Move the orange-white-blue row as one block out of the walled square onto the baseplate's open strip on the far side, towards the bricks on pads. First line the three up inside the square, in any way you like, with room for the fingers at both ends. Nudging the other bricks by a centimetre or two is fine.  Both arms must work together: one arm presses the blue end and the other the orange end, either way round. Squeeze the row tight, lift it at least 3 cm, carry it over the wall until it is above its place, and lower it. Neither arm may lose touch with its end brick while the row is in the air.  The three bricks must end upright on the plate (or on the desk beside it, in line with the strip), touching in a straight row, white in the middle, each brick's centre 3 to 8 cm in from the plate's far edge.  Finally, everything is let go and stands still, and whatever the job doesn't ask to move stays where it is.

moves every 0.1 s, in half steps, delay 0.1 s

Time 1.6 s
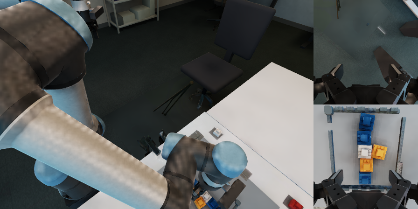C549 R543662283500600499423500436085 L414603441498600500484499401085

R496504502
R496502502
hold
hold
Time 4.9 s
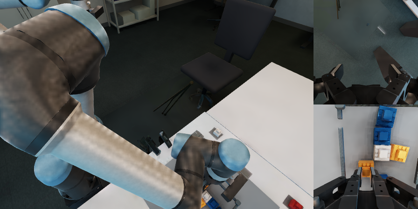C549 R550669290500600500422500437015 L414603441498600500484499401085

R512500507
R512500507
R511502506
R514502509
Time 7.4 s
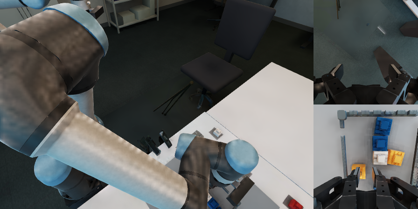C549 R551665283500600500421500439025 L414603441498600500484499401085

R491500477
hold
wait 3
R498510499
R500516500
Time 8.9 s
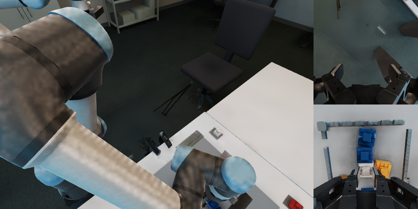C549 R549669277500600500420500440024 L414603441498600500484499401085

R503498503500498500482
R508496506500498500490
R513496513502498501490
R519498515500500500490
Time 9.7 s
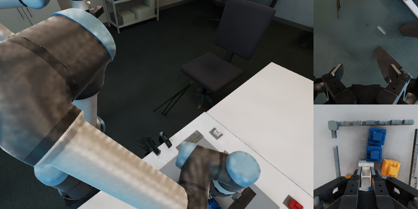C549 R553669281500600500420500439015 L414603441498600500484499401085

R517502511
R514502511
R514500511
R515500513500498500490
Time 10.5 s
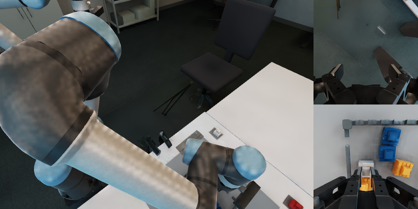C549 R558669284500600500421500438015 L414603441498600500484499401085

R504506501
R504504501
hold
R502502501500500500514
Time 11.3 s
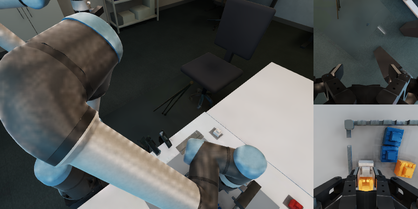C549 R558667285500600500421500438025 L414603441498600500484499401085

R502484501
R503496500
R503496500
R503496500
R503496500
R501496498
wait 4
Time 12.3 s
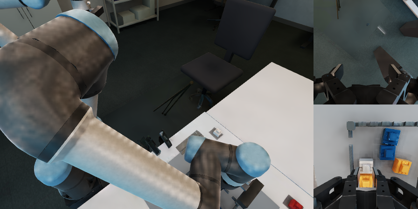C549 R559665285500600500421500438025 L414603441498600500484499401085

R493498471
R476498416500502500500
R468500394
R476502431
R491502480
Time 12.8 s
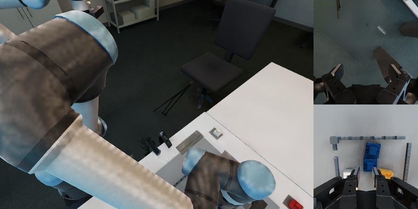C549 R555665272500600500421500439025 L414603441498600500484499401085

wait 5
R500508500
R500516500
R500522500
R499526502
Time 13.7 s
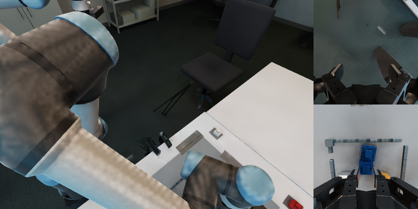C549 R555666271501600500421500439025 L414603441498600500484499401085

R499522502
R499518502
R499510502
R499508502
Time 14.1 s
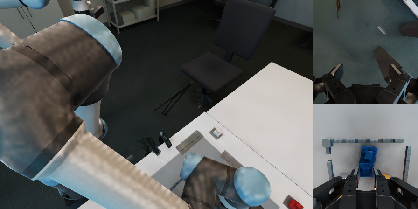C549 R555669271501600500421500439025 L414603441498600500484499401085

R499506502500502503480
R499504502500502503480
R505498504500500500482
R511494506500498500490
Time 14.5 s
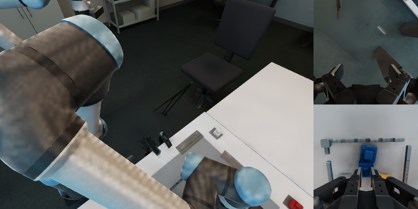C549 R555669271500600500420500439015 L414603441498600500484499401085

R520494511500498500490
R525496513500500500490
R527500517
R528500520
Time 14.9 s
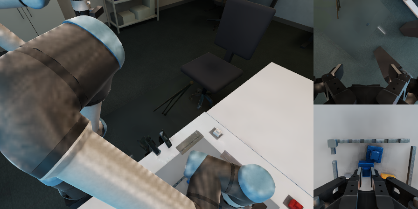C549 R558669273500600500421500439015 L414603441498600500484499401085

R528500520500498500490
R526500519
R518500512
R515502513
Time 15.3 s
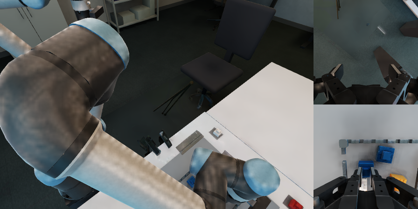C549 R562669276500600500421500438015 L414603441498600500484499401085

R515502510
R514502509
R507502504
R504504501
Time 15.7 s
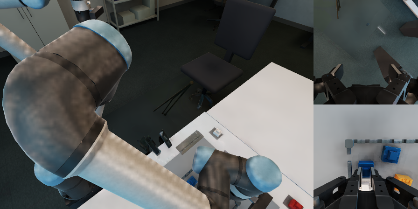C549 R564669278500600500421500438015 L414603441498600500484499401085

R503504500
hold
R502502501500500500514
R502502501500500500510
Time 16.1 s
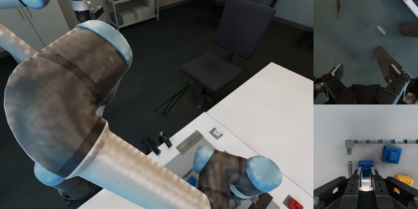C549 R564669278500600500421500438015 L414603441498600500484499401085

R505492494505500504510
R510482488508500506500
R519472477515500513500
R524470471520500516500
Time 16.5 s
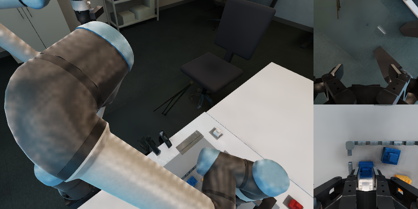C549 R565667276496600504421500438025 L414603441498600500484499401085

R519480477515500513500
R509492489507500504500
hold
hold
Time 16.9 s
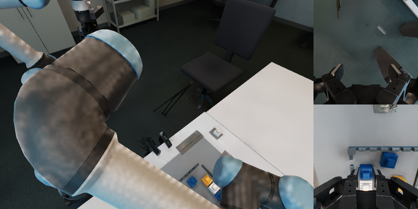C549 R568665273491599511421500438025 L414603441498600500484499401085

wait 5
L507498498
L530494491498502499500
L566488482495506496500
L607482471492510494500
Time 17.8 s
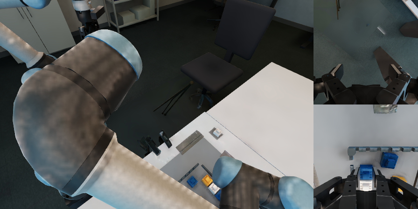C549 R568665273491599511421500438025 L417603440498600499484499401085

L639482456491512492500
L670484441489514491500
L694490421486516491500
L715498402485520490500
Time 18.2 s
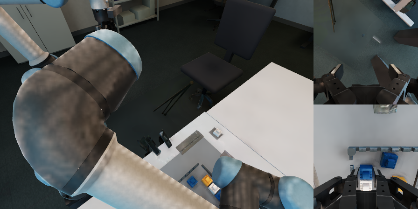C549 R568665273491599511421500438025 L442600432503600493476494403085

L728510379483520489500
L736528357480522489500
L738546333479524491500
L729566313479526491500
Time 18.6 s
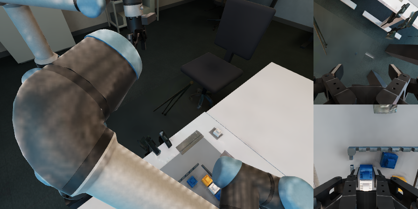C549 R568665273491599511421500438025 L484603410507598481463485408085

L716582294479526491500
L696600280478524492500
L673616270479526494500
L646628268479524494500
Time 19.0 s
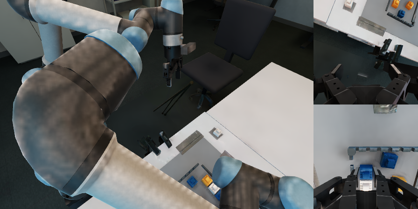C549 R568665273491599511421500438025 L522619373508594467448476418085

L618634271481524495500
L591636282480522496500
L564634296483522499500
L543628318484520497500
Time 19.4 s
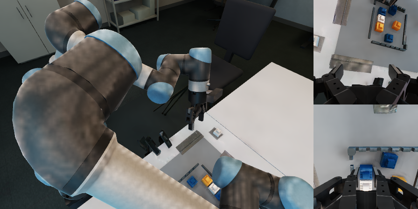C549 R568665273491599511421500438025 L543643332505589454436468430085

L526614343487518500500
L513594374488514498500
L505570406492510501500
L500544443496506499500
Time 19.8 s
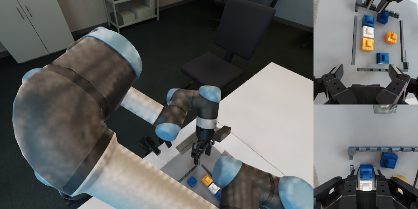C549 R568665273491599511421500438025 L547662306501585447429463440085

L499522473
L499508492
L499504494
L498504496
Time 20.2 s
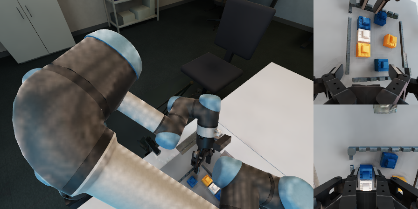C549 R568665273491599511421500438025 L547666301500584446428463442085

L500504497
L500504497
hold
hold
hold
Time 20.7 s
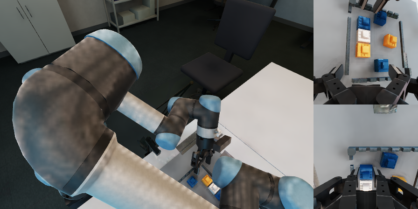C549 R568665273491599511421500438025 L547666300500584446428463442085

hold
R504504495500500500475 L500504497500500500460
R506508492500500500475 L501508493500500500460
R508514491500500500477 L502510491500500500460
R508516491500500500491 L502510491500500500460
